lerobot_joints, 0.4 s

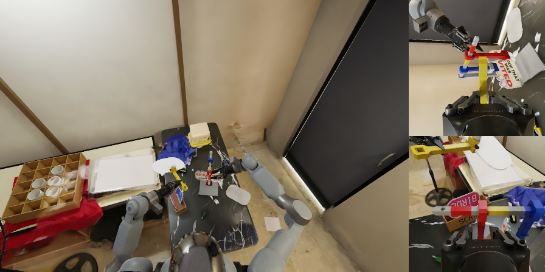R joints 4 48 -43 74 39 -19 -64, 567 -72 300, 6 77 -64, 100 -8 0, 33. L joints 67 -58 -38 -130 36 -17 65, 480 121 382, 67 -62 -41, -30 28 -91, 14. Camera -47 -12 1398, 66 -1 -75, -1 -100 1
{"right_j1.pos": 3.6, "right_j2.pos": 47.5, "right_j3.pos": -43.2, "right_j4.pos": 73.8, "right_j5.pos": 39.2, "right_j6.pos": -18.8, "right_j7.pos": -63.9, "right_grip.pos": 32, "left_j1.pos": 67.4, "left_j2.pos": -58.2, "left_j3.pos": -38.0, "left_j4.pos": -130.0, "left_j5.pos": 35.8, "left_j6.pos": -16.9, "left_j7.pos": 64.5, "left_grip.pos": 14}

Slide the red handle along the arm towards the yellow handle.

{"right_j1.pos": 2.9, "right_j2.pos": 48.5, "right_j3.pos": -43.5, "right_j4.pos": 73.6, "right_j5.pos": 39.0, "right_j6.pos": -18.7, "right_j7.pos": -62.7, "right_grip.pos": 31, "left_j1.pos": 67.4, "left_j2.pos": -58.2, "left_j3.pos": -38.0, "left_j4.pos": -130.0, "left_j5.pos": 35.8, "left_j6.pos": -16.9, "left_j7.pos": 64.5, "left_grip.pos": 0}
